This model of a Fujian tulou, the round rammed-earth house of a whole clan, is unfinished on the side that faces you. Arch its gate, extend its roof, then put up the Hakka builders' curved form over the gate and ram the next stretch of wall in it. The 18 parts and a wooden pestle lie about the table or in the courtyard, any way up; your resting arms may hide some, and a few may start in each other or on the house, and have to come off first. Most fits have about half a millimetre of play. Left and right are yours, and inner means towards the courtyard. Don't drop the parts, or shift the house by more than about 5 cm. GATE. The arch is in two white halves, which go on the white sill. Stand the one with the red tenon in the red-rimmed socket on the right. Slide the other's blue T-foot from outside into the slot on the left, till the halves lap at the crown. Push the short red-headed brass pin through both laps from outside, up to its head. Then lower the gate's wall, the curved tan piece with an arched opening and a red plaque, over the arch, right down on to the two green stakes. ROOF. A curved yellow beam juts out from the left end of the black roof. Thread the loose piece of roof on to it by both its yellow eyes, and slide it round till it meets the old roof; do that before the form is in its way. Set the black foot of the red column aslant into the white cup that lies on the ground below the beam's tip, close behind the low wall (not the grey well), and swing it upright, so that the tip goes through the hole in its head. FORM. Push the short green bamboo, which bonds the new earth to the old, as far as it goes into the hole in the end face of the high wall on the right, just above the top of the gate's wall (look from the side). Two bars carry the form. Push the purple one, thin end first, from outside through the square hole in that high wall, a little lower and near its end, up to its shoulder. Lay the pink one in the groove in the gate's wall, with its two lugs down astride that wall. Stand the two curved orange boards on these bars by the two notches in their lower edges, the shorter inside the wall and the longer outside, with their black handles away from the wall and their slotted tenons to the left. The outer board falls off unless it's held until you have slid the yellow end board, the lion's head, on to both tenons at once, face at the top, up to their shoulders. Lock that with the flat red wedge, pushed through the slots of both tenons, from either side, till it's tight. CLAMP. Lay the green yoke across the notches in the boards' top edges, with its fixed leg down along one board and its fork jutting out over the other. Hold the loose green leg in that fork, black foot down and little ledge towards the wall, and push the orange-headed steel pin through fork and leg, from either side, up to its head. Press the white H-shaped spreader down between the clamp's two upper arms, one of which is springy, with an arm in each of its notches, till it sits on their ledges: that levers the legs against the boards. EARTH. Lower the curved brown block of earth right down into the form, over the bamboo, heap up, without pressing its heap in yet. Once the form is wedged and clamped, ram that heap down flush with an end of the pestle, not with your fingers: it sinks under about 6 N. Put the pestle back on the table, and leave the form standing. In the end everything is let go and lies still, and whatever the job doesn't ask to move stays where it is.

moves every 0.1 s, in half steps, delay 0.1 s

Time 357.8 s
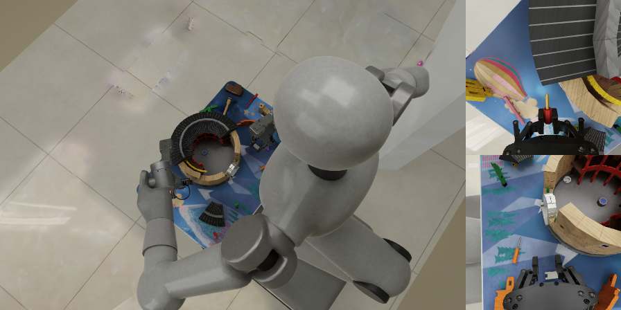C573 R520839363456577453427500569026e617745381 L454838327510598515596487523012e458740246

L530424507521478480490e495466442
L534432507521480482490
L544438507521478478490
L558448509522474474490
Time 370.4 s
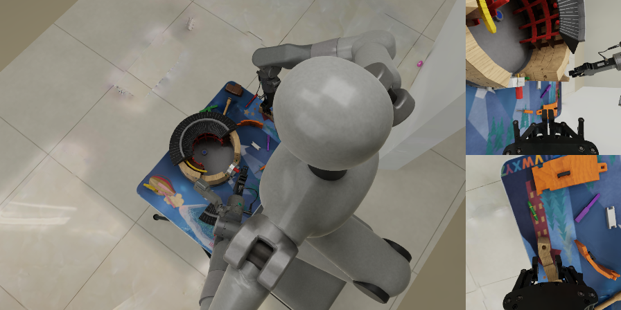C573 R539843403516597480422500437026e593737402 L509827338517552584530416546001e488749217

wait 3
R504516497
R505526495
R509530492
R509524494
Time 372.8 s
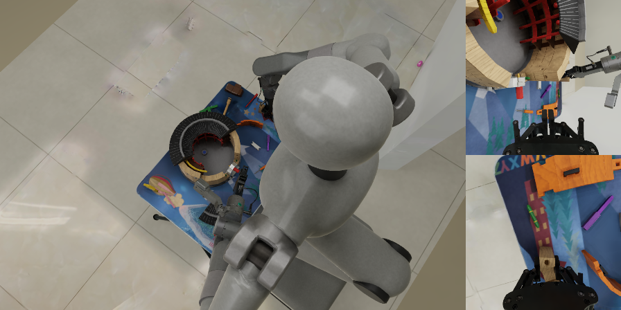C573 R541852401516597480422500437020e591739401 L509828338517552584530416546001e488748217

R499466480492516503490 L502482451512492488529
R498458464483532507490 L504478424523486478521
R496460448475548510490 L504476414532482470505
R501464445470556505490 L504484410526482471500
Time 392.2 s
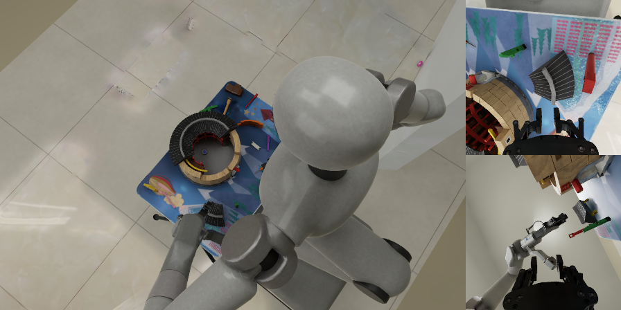C573 R526818337409499459517590461030e625748362 L475836301512592538452539421018e459722219

L502510489
L502502498
hold
hold
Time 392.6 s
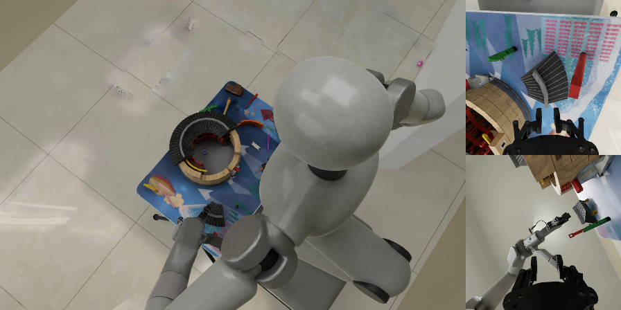C573 R526818337409499459517590461030e625748362 L475838300511592538450538422018e460722219

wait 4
L503514506
L506526511
L506526513498500500500
L504520510
L501516508
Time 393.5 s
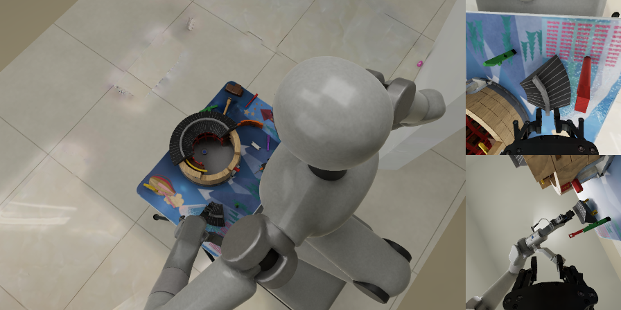C573 R526818337409499459517590461030e625748362 L476842301512592537450538422018e459726222

L501514504
L501512504
L499512504
L499512506
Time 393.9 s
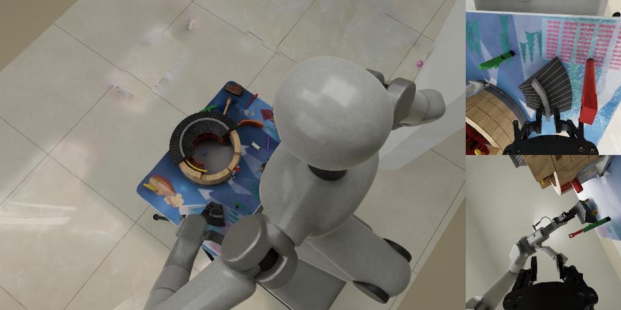C573 R526818337409499459517590461030e625748362 L476845302512592536450537422018e459728224

L501510504
L501506504500500502493
L500504502500500502493
L498502500500500500484
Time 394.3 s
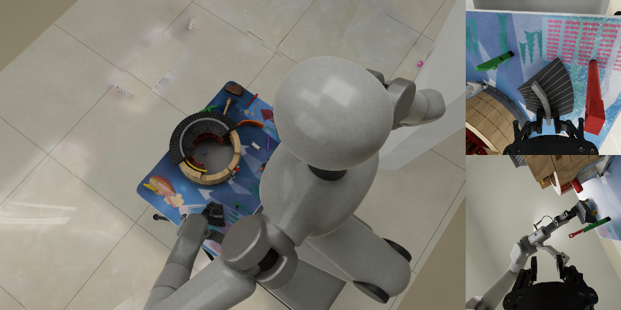C573 R526818337409499459517590461030e625748362 L477847303511592537450537422015e459729225

L498502498500500500487
L498500500500500500494
L498500500500500500494
L498500500500500500494
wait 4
L501476506498494500494
L502452512494488501494
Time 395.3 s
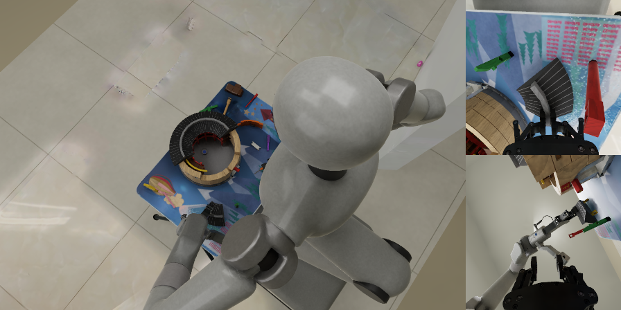C573 R526818337409499459517590461030e625748362 L477847303512593536451537421007e459729225

L508420535489470498494
L511404555483452497494
L522406575481442497494
L531416588481438495494
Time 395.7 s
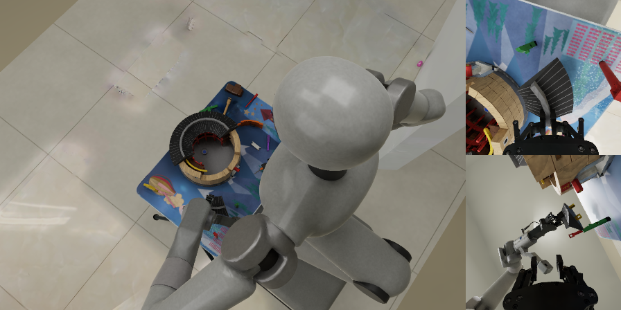C573 R526818337409499459517590461030e625748362 L479833308504597526475526407007e459729227

L539434601481438493494
L538450607479438495494
L540464611479442495494
L541472613483446495494
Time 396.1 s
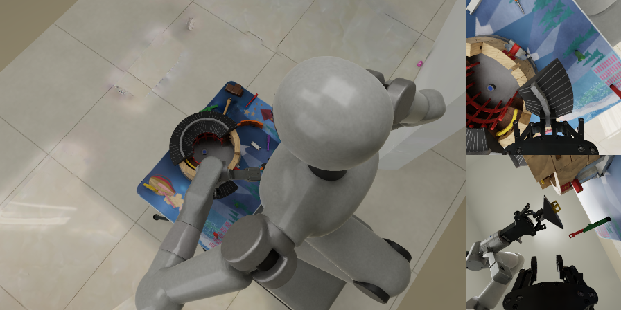C573 R526818337409499459517590461030e625748362 L486822325499600508521508403007e458740247

L514494585489464498494
L482512552494482501494e493484568
L485514517496492499494e493486530
L489502508
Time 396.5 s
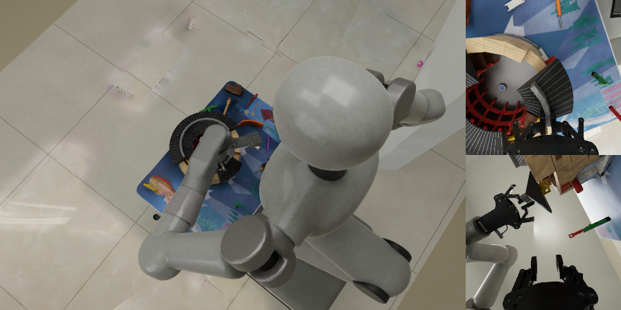C573 R526818337409499459517590461030e625748362 L488821339501600500543500410007e459742267

hold
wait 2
L500498500500504500494
L498498500500506500494
L493500497500510500494
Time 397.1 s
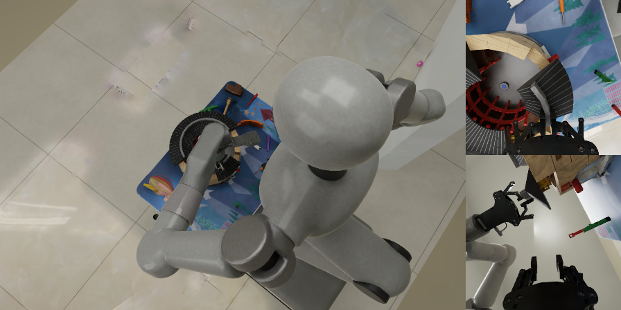C573 R526818337409499459517590461030e625748362 L487821340500600500542500409007e458740269

L489500496500514500494e477468508
L489500494500510502494e473460510
L479498495501512504494
L485500494500514500494
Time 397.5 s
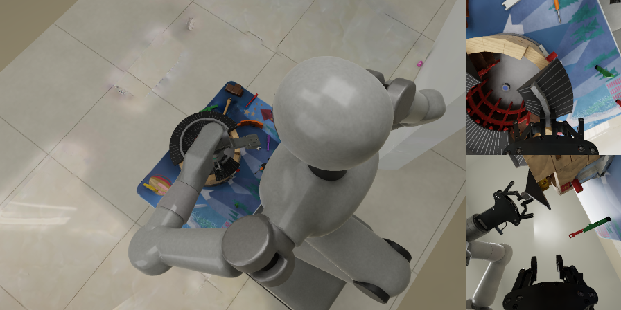C573 R526818337409499459517590461030e625748362 L486821340500600501534501406007e455736270

L487500496500510500494
L493500497e487476510
L497500496e487478510
L492498499
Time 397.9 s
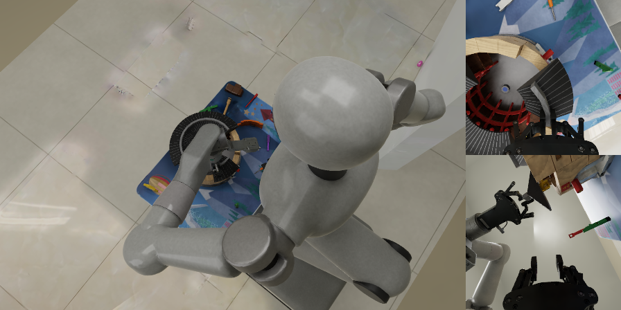C573 R526818337409499459517590461030e625748362 L485821339501600501529500404007e453733270

hold
hold
hold
hold
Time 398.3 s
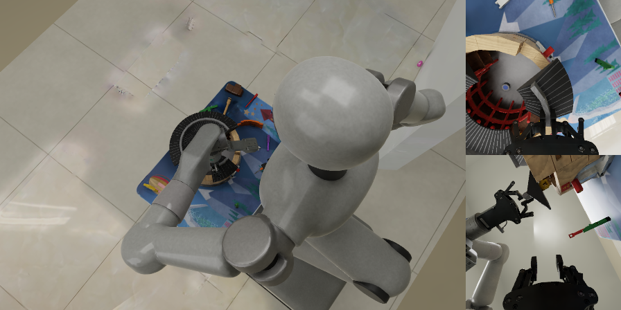C573 R526818337409499459517590461030e625748362 L484821339500600501529501404007e452732270

hold
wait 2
L490500500500512500506
L481502497500524500500
L473502494498526502500
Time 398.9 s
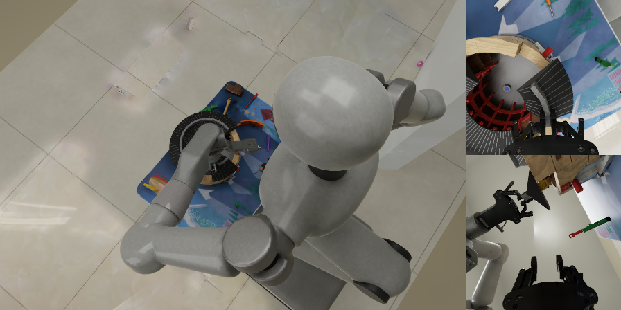C573 R526818337409499459517590461030e625748362 L483821339501600501523501403007e451731271

L472502492498526502500e481460509
L472500492500528502500e480454511
L466500493500528502500
L471502495498528502500
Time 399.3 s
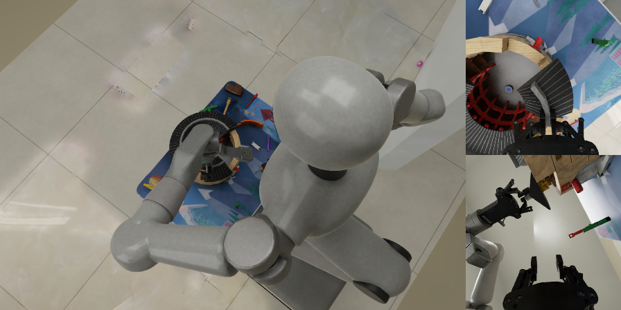C573 R526818337409499459517590461030e625748362 L479821338501600501503501400007e448724272

L469502495498526502500
L467502499500526502500
L466502502500526502500e490466512
L476502502501514504500e492470515
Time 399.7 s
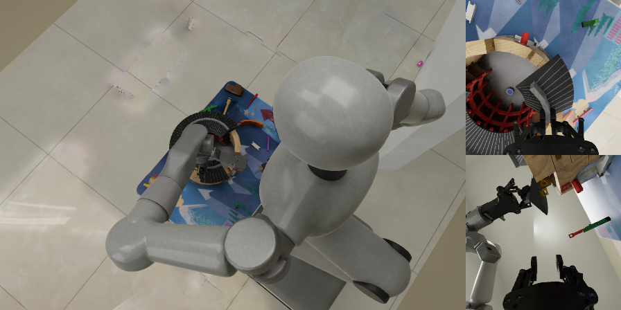C573 R526818337409499459517590461030e625748362 L475821338502600501482501402007e447721272

L476500502499514504500
L480502501498518502500
L476502504500516502500
L482502503501508504500
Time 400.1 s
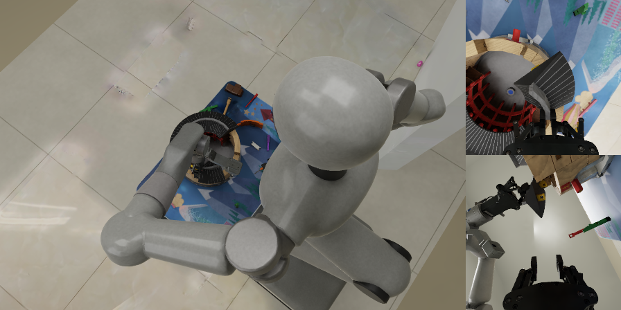C573 R526818337409499459517590461030e625748362 L472821338502600500470501405007e446717274

L482500503501508504500
L482500503500512502500e498482511
L481500505500514502500e498480512
L479500506501514504500
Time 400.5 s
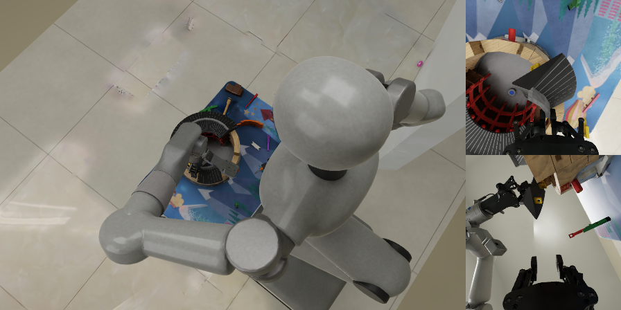C573 R526818337409499459517590461030e625748362 L470821339502600500463501407007e446715275

L485500505501508504500
L490500502
L492502501
L494502501
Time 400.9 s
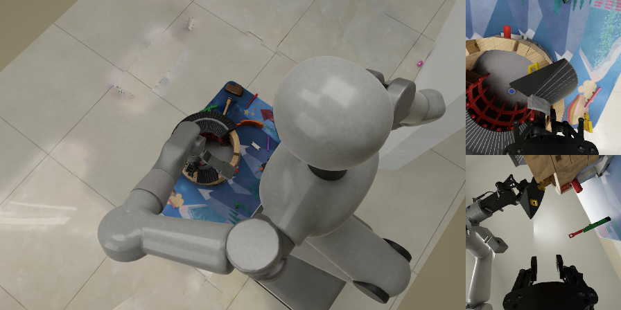C573 R526818337409499459517590461030e625748362 L468821339501600500458501409007e445713276

L496502501
L496502501
hold
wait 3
L496498501506500513500
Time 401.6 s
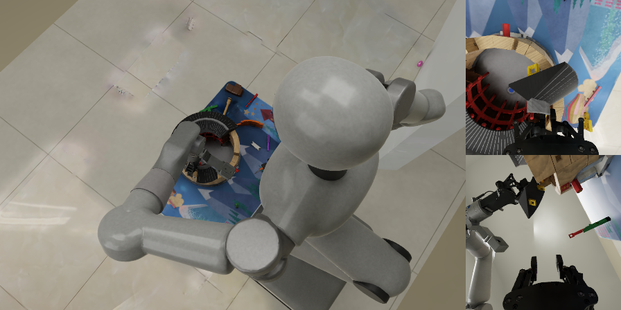C573 R526818337409499459517590461030e625748362 L468821339500600500458501409007e445713276

L494498501512500526500
L500496500515502530500
L500496500515502530500
L500496500515502530500
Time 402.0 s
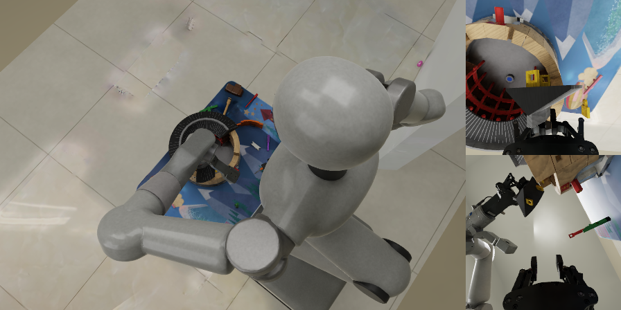C573 R526818337409499459517590461030e625748362 L465821340481598510458501409007e446713277

L502498498513502530500
L507500495513504530500
L507502495513504530500
L507502495511502529500e520508549
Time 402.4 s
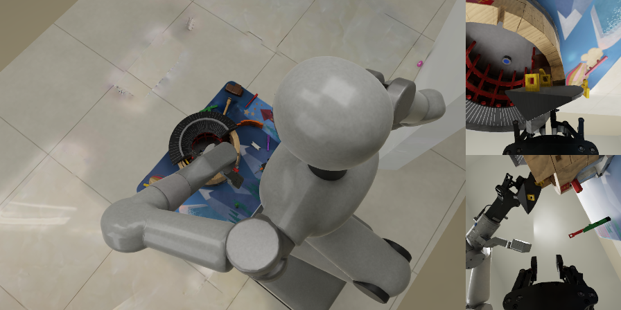C573 R526818337409499459517590461030e625748362 L463819341458588521457502410007e447715281

L507502495511502529500e526508557
L505502495511504531500
L503502495513504528500
L501504496507508515500
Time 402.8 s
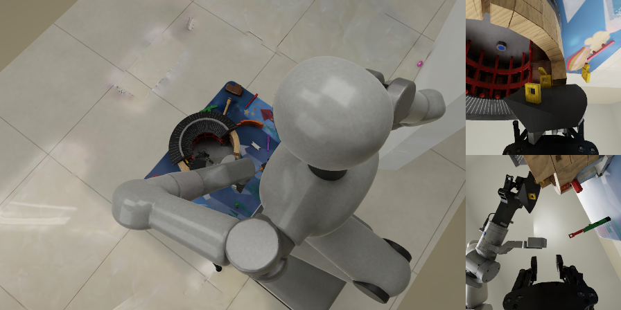C573 R526818337409499459517590461030e625748362 L462818342440574531456502410007e452717291

L500506498499510504500
L496506499496510501500e487512468
L491506497498510498500e483514458
L494506491
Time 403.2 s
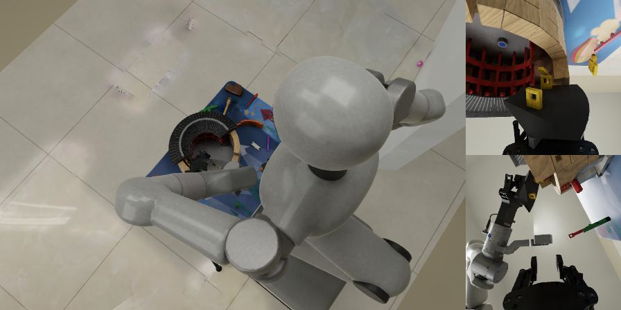C573 R526818337409499459517590461030e625748362 L462818343439570537449501414007e453718292

L496506490
L498506490
L498506490
L498506490
L498504490
L498504490
L500506490
L501506492
L501506492
L501506492
L501506492
L501506492
R500472500512486500500 L501506492
R500442498524474500500 L501506492
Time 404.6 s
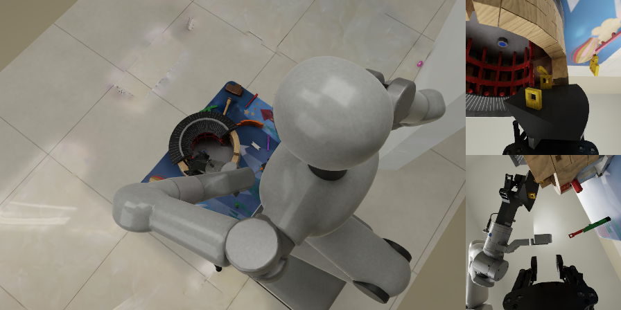C573 R526817337410500457518591463030e626748363 L461818343440570538448502415007e452719289

R475442520539466504500 L501506492
R453460532547462504500 L501506492
R435478547556464507500 L501506492
R433492548560470508500 L501506492
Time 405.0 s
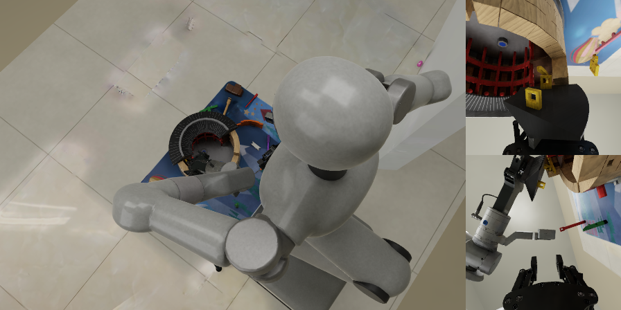C573 R521810340423516438523597495030e627741374 L461818343440570538448502415007e452719289

R432502544562478510500 L501506492
R434504541563484512500 L501506492
R434506529563490514500 L501506492
R430508520563494516500e486520488 L501506492
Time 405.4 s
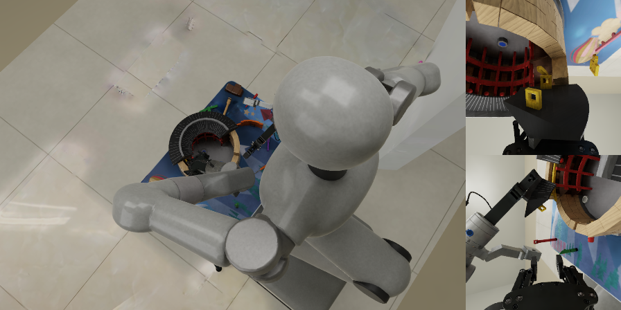C573 R508812348431540440516589542030e622742380 L461818343440570538448502415007e452719289

R432506495559500517500e491528471 L501506492
R435504486556508517500 L501506492
R452506465547510515500 L501506492
R460506456541510514500 L501506492
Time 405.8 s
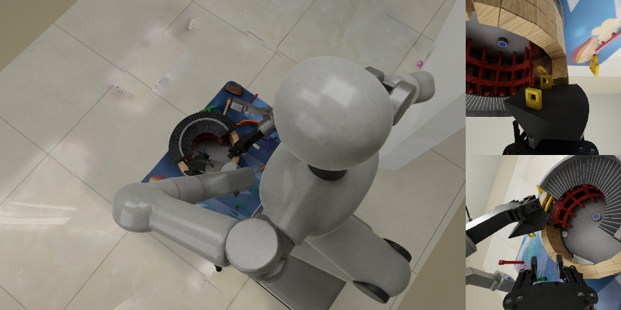C573 R495815349425555464509563577030e620747376 L461818343440570538448502415007e452719289

R468506455532510511500 L501506492
R473506458528510510500 L501506492
R471508462526510510500 L501506492
R471510462522510509500 L501506492
